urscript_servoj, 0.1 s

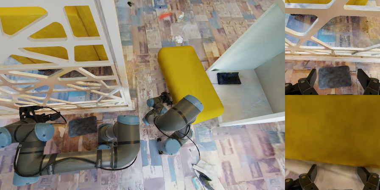R joints -56 -111 -142 -37 36 114, 447 -375 14, 27 -81 -53, -95 -32 0, 87. L joints -1 -61 -102 -106 62 86, 267 517 427, 50 -1 -87, 3 -100 3, 87. Camera 71 -1 1217, 33 -6 -94, -9 -100 4
servoj([-0.9837, -1.9410, -2.4827, -0.6374, 0.6207, 1.9969]) # right
rq_move(1) # right
servoj([-0.0231, -1.0712, -1.7823, -1.8467, 1.0801, 1.5014]) # left
rq_move(0) # left

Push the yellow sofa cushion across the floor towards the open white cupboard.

servoj([-1.0223, -1.9547, -2.5078, -0.5386, 0.6045, 1.9202]) # right
rq_move(0) # right
